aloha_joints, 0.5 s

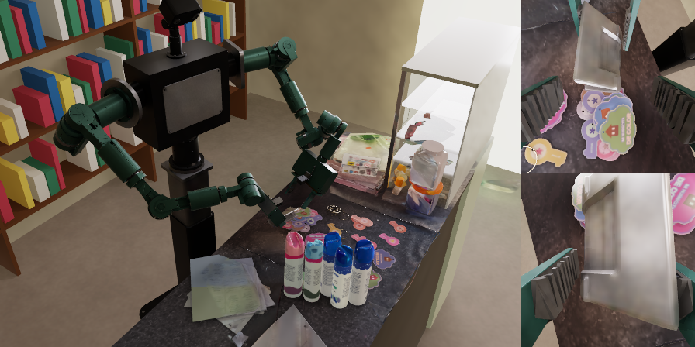R joints -41 92 33 -61 56 65 -17, 381 96 85, -4 53 -84, 98 -16 -15, 55. L joints 48 81 -68 -91 -59 108 36, 393 183 136, -18 -52 -84, -98 11 14, 79. Torso joints 213. Base. Camera 1413 -944 1281, -60 56 -56, 68 73 0
[0.831, 1.411, -1.192, -1.585, -1.030, 1.880, 0.628, 0.99, -0.711, 1.608, 0.569, -1.069, 0.983, 1.134, -0.299, 0.69, 0.213, 0.000, 0.000, 0.000]

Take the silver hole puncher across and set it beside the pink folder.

[0.831, 1.411, -1.192, -1.585, -1.030, 1.880, 0.628, 1.00, -0.699, 1.603, 0.549, -1.062, 1.036, 1.135, -0.363, 0.44, 0.213, 0.000, 0.000, 0.000]
